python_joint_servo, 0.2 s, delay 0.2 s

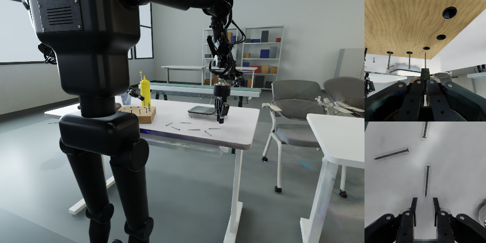R joints 75 -30 -52 56 23 17 -28, 338 -379 45, 0 0 -100, 83 56 0, 25. L joints -35 30 -16 -83 -54 8 0, 389 88 98, 51 -61 -61, 77 64 0, 2. Camera -575 -596 339, 87 39 -31, 41 -91 0
right.servo_j([1.316, -0.526, -0.902, 0.986, 0.399, 0.292, -0.482])
right.gripper.move(0.025)
left.servo_j([-0.605, 0.521, -0.287, -1.450, -0.942, 0.135, 0.008])
left.gripper.move(0.002)

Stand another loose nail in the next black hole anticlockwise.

right.servo_j([1.281, -0.501, -0.899, 0.942, 0.405, 0.301, -0.472])
right.gripper.move(0.026)
left.servo_j([-0.601, 0.514, -0.283, -1.432, -0.937, 0.123, 0.014])
left.gripper.move(0.000)
